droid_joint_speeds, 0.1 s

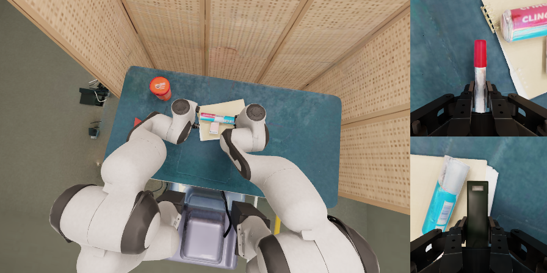R joints 31 17 -13 -128 7 145 35, 522 -77 102, 1 0 -100, -92 -40 -1, 27. L joints 11 17 -16 -135 10 151 -49, 508 196 70, 0 0 -100, -16 -99 0, 14. Camera 313 76 1003, 16 2 -99, 16 -99 0

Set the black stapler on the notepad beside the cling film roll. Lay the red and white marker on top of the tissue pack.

[0.02, 0.22, -0.02, 0.45, 0.05, -0.24, 0.34, 1.00, 0.00, 0.00, 0.00, 0.00, 0.00, 0.00, 0.00, 1.00]
